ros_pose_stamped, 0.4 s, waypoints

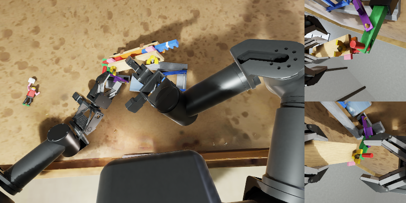R 513 29 217, 82 43 -39, 12 53 84, 56. L 471 117 188, 75 -63 18, 12 41 90, 73. Camera 146 -2 848, 30 -4 -95, -11 -99 0
right_pose: {position: {x: 0.5133, y: 0.0292, z: 0.2167}, orientation: {x: 0.269, y: 0.788, z: 0.404, w: 0.380}}
right_gripper: {position: 0.0560}
left_pose: {position: {x: 0.4708, y: 0.1175, z: 0.1875}, orientation: {x: 0.513, y: 0.380, z: 0.179, w: 0.748}}
left_gripper: {position: 0.0731}

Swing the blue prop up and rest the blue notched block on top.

right_pose: {position: {x: 0.5133, y: 0.0292, z: 0.2167}, orientation: {x: 0.270, y: 0.787, z: 0.403, w: 0.380}}
right_gripper: {position: 0.0407}
left_pose: {position: {x: 0.4978, y: 0.0752, z: 0.1885}, orientation: {x: 0.460, y: 0.392, z: 0.156, w: 0.782}}
left_gripper: {position: 0.0744}
